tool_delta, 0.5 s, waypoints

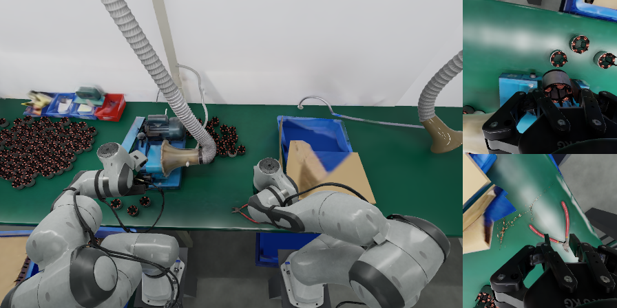R 121 1077 409, -1 100 0, -64 0 -77, 36. L -408 1041 470, 0 100 6, -99 1 -11, 49. Camera 1224, 0 85 52, 100 0 0

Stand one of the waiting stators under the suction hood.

R552394431500500505499 L491355476496491461459
